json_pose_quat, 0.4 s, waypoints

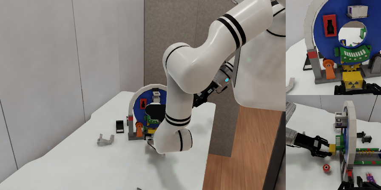R 218 -92 137, 62 33 -71, 45 -89 -2, 15. L 334 39 43, 40 -76 -50, -90 -43 -7, 40. Camera 117 763 515, 32 -88 -37, -94 -34 0
{"right": {"position": [0.218, -0.092, 0.137], "rotation": [0.097, -0.900, -0.212, -0.368], "gripper": 0.015}, "left": {"position": [0.334, 0.039, 0.043], "rotation": [0.240, 0.724, -0.477, 0.436], "gripper": 0.040}}

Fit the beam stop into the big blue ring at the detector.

{"right": {"rotation": [0.096, -0.900, -0.211, -0.370], "gripper": 0.014}, "left": {"position": [0.333, 0.025, 0.043], "rotation": [0.258, 0.727, -0.463, 0.437], "gripper": 0.000}}
